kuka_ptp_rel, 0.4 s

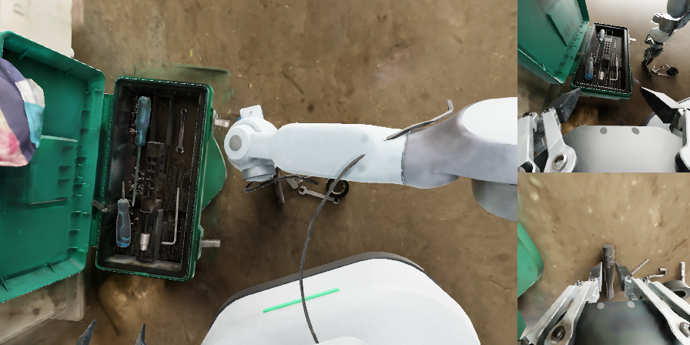R joints -24 72 -58 70 132 -19 63, 316 -23 20, -12 2 -99, -14 -99 0, 26. L joints 154 -67 -62 -124 -26 -11 23, 127 332 294, 72 -26 -64, -34 -94 0, 101. Camera 284 -100 849, 4 14 -99, -34 -93 -15

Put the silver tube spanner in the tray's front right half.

R: PTP_REL {A1 1.17, A2 -1.76, A3 0.79, A4 4.44, A5 1.63, A6 0.49, A7 3.16}
R: GRIP(23.9)
